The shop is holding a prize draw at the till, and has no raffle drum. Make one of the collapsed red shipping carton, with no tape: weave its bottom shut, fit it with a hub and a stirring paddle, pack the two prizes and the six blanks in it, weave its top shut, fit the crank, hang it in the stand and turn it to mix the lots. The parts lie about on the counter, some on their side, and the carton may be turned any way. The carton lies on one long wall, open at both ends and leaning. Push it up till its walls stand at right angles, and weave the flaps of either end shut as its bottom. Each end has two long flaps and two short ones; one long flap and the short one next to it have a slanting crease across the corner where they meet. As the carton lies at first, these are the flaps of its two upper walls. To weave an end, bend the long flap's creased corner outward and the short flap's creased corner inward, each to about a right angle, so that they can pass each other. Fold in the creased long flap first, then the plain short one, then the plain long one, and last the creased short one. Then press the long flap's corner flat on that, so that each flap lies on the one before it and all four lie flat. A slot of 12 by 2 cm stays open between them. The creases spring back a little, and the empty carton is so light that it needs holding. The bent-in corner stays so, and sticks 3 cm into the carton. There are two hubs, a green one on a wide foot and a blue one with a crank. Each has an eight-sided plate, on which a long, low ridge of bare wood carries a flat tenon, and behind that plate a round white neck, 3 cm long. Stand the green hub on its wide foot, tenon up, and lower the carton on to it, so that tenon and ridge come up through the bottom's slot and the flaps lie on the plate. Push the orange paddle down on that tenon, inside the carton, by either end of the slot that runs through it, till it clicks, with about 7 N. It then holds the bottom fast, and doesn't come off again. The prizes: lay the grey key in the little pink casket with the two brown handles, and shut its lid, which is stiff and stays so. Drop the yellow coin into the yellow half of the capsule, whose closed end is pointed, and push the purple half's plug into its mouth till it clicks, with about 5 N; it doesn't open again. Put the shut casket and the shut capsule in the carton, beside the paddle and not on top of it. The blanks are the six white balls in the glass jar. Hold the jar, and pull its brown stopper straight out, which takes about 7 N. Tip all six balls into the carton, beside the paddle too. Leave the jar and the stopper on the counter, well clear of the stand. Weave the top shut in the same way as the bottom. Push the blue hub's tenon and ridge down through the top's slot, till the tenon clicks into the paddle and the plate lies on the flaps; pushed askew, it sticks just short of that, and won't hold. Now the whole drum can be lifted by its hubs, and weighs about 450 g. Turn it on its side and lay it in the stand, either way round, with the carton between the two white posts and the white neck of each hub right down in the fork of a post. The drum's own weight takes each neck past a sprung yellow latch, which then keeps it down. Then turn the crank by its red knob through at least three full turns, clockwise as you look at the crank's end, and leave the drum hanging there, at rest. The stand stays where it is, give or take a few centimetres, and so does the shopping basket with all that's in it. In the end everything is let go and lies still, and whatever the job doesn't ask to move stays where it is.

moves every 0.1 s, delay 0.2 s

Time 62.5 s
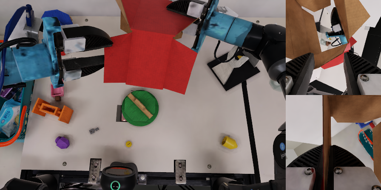C574 R514612337414516549485583447003 L480594298583539540530409527045

L501509505477489488494
L501509505477489488500
L501509505477489488495
L501508505477489488500
L500508505477489488495
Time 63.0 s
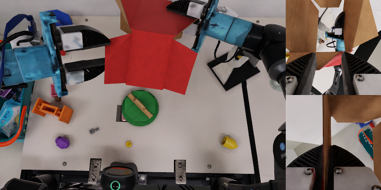C574 R514612337414516549486583447003 L479595299582540540512418555037

L500508505477489488500
L501508504477489488495
L501508504477489488500
L501507504484492491500
L501506504491495494500
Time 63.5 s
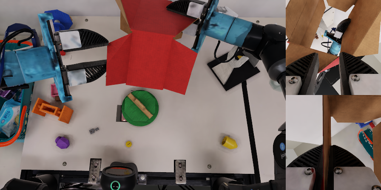C574 R514612337414516549486583447003 L479597299582540540493437577030

L501504504496497497500
L501504504497498498500
L501504503498498498500
L502503503
L502503503
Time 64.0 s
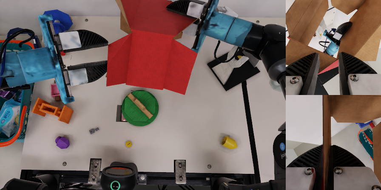C574 R514612337414516549486583447003 L479598299583539540486445582029

L501502501
L501502500
L501502500
hold
L492497496502502502514
